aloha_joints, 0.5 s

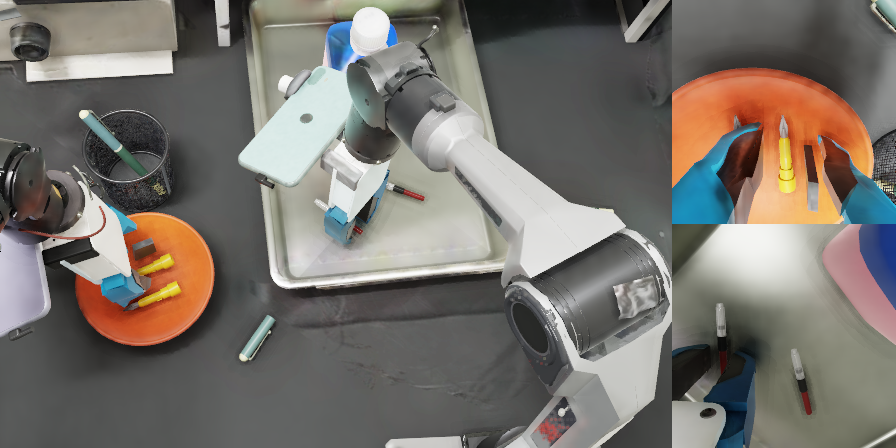R joints 23 104 -75 2 66 111, 309 -155 14, 0 0 -100, 70 -72 0, 22. L joints -16 92 -68 -1 67 11, 282 103 26, 3 -10 -99, 99 17 1, 19. Camera 4 3 866, 34 -15 -93, -18 -98 9
[-0.286, 1.602, -1.183, -0.012, 1.177, 0.196, 0.17, 0.393, 1.808, -1.312, 0.041, 1.157, 1.932, 0.19]

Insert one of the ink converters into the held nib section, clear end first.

[-0.286, 1.540, -1.178, -0.015, 1.181, 0.206, 0.00, 0.394, 1.743, -1.309, 0.040, 1.173, 1.941, 0.00]
